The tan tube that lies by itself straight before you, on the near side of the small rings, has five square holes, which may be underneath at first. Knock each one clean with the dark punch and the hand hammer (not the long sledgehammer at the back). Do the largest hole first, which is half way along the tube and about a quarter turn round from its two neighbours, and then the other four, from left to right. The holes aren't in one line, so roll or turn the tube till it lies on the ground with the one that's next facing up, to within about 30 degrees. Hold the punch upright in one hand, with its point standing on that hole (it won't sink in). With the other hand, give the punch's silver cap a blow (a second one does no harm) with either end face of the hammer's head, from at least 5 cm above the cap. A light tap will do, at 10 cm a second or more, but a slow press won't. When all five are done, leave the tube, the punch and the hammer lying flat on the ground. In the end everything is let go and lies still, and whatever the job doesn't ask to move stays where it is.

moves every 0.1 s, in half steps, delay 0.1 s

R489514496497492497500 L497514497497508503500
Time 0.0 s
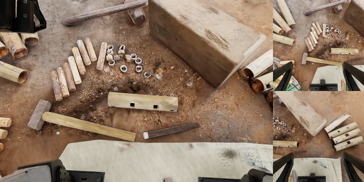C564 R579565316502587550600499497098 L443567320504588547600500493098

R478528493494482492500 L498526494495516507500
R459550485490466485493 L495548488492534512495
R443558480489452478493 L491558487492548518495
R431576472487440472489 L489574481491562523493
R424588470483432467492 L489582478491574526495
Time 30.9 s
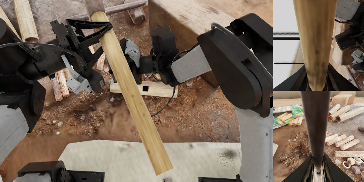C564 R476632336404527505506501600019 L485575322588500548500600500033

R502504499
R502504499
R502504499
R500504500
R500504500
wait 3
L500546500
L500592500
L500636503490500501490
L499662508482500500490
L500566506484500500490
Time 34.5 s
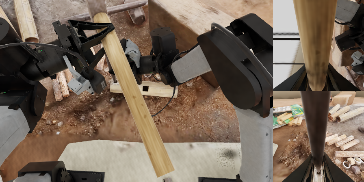C564 R476632336404527505506501600019 L488575321589501546499600499034

R497514466499492498490 L567496464503528500490
R497514460496492498490 L550494473503522500490
R497514453496490498490 L526494488503510500490
R496512449494488500490 L512494495
R495502451494488500490 L504496499
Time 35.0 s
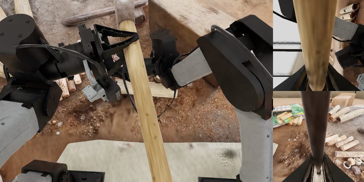C564 R476632333404527506506498600019 L498575316595501531499600498034

R496492456494488500490 L504496499
R500476466494490500490 L504496499
R503460479498492501490 L504496499
R531450502507502505490 L503496500
R549426521518506511490
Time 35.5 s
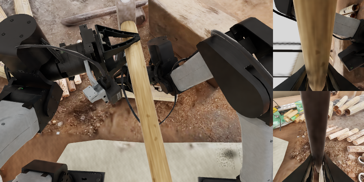C564 R476637325406533500503510599019 L499575315595501530499600499034

R570420530523510515490
R584428536524512516490
R570444530523508515490
R551454525524502513490
R528448523526498512490
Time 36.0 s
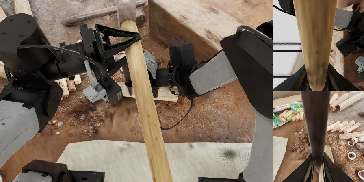C564 R490636326406534509514513598019 L499575315595501530499600499034

R514444522529496512490
R508442525529496512490
R505442525528496511490
R505442525528496511490
R505442525528496511490
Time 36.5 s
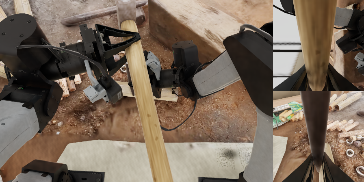C564 R492637326406533510515512598019 L499575316595501530499600499034

R504446523523496509490
R502460514516494507490
R493476504510494505490
R490486498504494505490
R492490499
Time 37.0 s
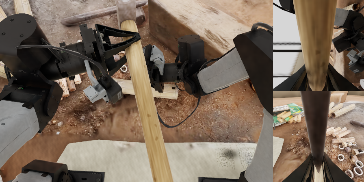C564 R493631330405529513514502599019 L499575316595501530499600500034

R493494498
R494496500
hold
hold
R501510504 L504498505500502500490
R505518509 L510498512500504500490
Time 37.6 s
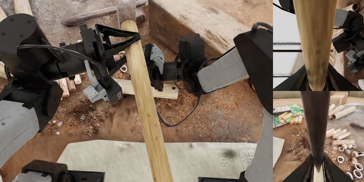C564 R493629330405527512513501599019 L499575316595501530499600500034

R504524505 L508500512
R502534499493502498490 L505508509
R503542495490502495490 L501512504
R504546489488500495490 L500512503
R504544483489500496490 L501512502
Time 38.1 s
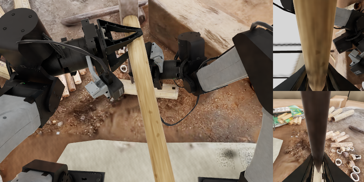C564 R492628331404525513513497599019 L500573317596500529499600502034

R502546477489498496490 L501510502
R502544469488498495490 L501510502
R503546463486496493490 L501508502
R504546462486498493490 L500506500
R504542462488496495490
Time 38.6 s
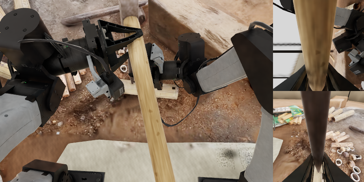C564 R492629331404525513512497599019 L500574317596501529499600500034

R503528463488496495490
R500514466490496495490
R501504470490498495490
R502490477495498497490
R503496495495502497490
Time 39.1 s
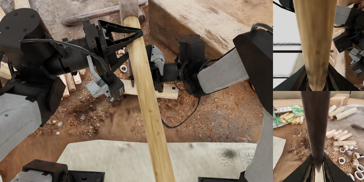C564 R493628329404526511511500599019 L500574317596501529499600500034

R506510510495504497490
R507520520495506497490
R506520526495508497490
R506528519493506495490
R509534511490506495490
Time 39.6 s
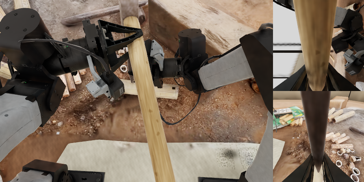C564 R492625331404525512511497599019 L500574317596501529499600500034

R511538507489506493490
R511540504488506495490
R510538505489506493490
R510538505490506495490
R508530503492506497490
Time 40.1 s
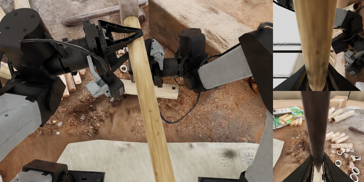C564 R492626331404526512512499599019 L500574317596501529499600500034

R505518503495504497490
R503508500
hold
hold
hold
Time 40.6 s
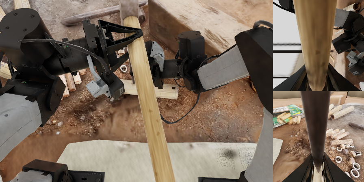C564 R493629332405528513514501599019 L500574317596501529499600500034

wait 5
R505506509500502500490
R511508522500506500490
R510512523
R505508525
R498504520
R496508511
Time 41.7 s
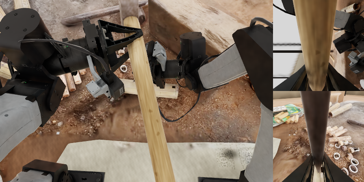C564 R495632334405528516517503599019 L500574317596501529499600500034

R496508501
R496508495
R495508491
R494508487
R494508481499496498490
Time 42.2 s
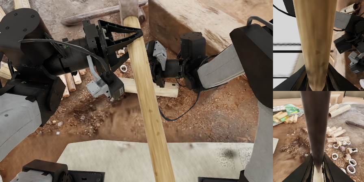C564 R495633336405527516517501598019 L500574317596501529499600500034

R496508477
R495506475
R497506471
R498506473
R496506474
R496506474
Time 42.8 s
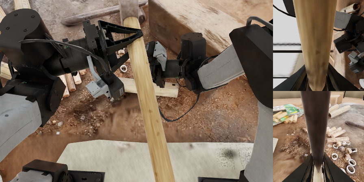C564 R495633335405527517517500598019 L500575317596501529499600500034

R496506474
R496506474
R496506474
R495506478
R495506485
R495506491
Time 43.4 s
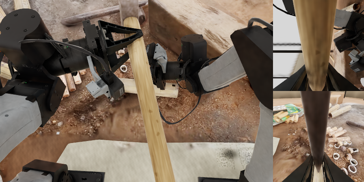C564 R495632333405527516517500599019 L500575317596501529499600500034

R496506493
R496506493
R496506495
R496506495
R497506497
